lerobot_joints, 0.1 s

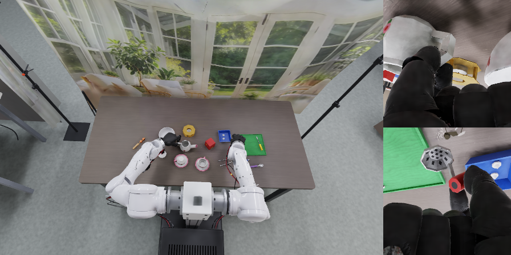R joints -92 -68 77 -104 -75 30 38, 480 -266 94, 36 43 -83, -72 69 4, 9, tips 17 -130 191, 17 -155 186, -3 -123 118, 10 -123 107, 24 -121 99. L joints 72 -51 -47 -77 40 -20 -1, 478 117 59, -10 -69 -72, 99 -14 0, 8, tips -13 131 192, -16 148 189, -28 122 116, -12 121 111, 6 120 103. Camera -155 36 1408, 49 -1 -87, 2 -100 2
{"right_j1.pos": -92.3, "right_j2.pos": -67.8, "right_j3.pos": 77.2, "right_j4.pos": -104.0, "right_j5.pos": -74.6, "right_j6.pos": 30.4, "right_j7.pos": 38.3, "right_grip.pos": 10, "right_thumb_x.pos": 17.4, "right_thumb_y.pos": -130.5, "right_thumb_z.pos": 190.7, "right_index_x.pos": 16.8, "right_index_y.pos": -154.7, "right_index_z.pos": 186.0, "right_middle_x.pos": -2.6, "right_middle_y.pos": -123.0, "right_middle_z.pos": 118.5, "right_ring_x.pos": 10.0, "right_ring_y.pos": -123.4, "right_ring_z.pos": 107.4, "right_little_x.pos": 23.6, "right_little_y.pos": -120.5, "right_little_z.pos": 99.2, "left_j1.pos": 72.4, "left_j2.pos": -51.2, "left_j3.pos": -46.6, "left_j4.pos": -76.7, "left_j5.pos": 39.7, "left_j6.pos": -19.5, "left_j7.pos": -1.1, "left_grip.pos": 9, "left_thumb_x.pos": -12.9, "left_thumb_y.pos": 130.6, "left_thumb_z.pos": 192.2, "left_index_x.pos": -15.7, "left_index_y.pos": 148.3, "left_index_z.pos": 189.3, "left_middle_x.pos": -27.5, "left_middle_y.pos": 122.4, "left_middle_z.pos": 116.4, "left_ring_x.pos": -11.9, "left_ring_y.pos": 120.6, "left_ring_z.pos": 111.3, "left_little_x.pos": 6.1, "left_little_y.pos": 119.6, "left_little_z.pos": 103.4}

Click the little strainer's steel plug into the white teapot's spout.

{"right_j1.pos": -92.7, "right_j2.pos": -68.0, "right_j3.pos": 75.2, "right_j4.pos": -105.4, "right_j5.pos": -74.5, "right_j6.pos": 28.8, "right_j7.pos": 38.3, "right_grip.pos": 0, "right_thumb_x.pos": 17.3, "right_thumb_y.pos": -130.6, "right_thumb_z.pos": 190.7, "right_index_x.pos": 16.8, "right_index_y.pos": -154.9, "right_index_z.pos": 186.1, "right_middle_x.pos": -2.6, "right_middle_y.pos": -123.0, "right_middle_z.pos": 118.5, "right_ring_x.pos": 10.0, "right_ring_y.pos": -123.4, "right_ring_z.pos": 107.4, "right_little_x.pos": 23.6, "right_little_y.pos": -120.5, "right_little_z.pos": 99.2, "left_j1.pos": 72.4, "left_j2.pos": -51.2, "left_j3.pos": -46.6, "left_j4.pos": -76.7, "left_j5.pos": 39.7, "left_j6.pos": -19.5, "left_j7.pos": -1.1, "left_grip.pos": 0, "left_thumb_x.pos": -13.2, "left_thumb_y.pos": 131.0, "left_thumb_z.pos": 192.0, "left_index_x.pos": -15.8, "left_index_y.pos": 148.6, "left_index_z.pos": 189.5, "left_middle_x.pos": -27.5, "left_middle_y.pos": 122.4, "left_middle_z.pos": 116.4, "left_ring_x.pos": -11.9, "left_ring_y.pos": 120.6, "left_ring_z.pos": 111.3, "left_little_x.pos": 6.2, "left_little_y.pos": 119.6, "left_little_z.pos": 103.4}
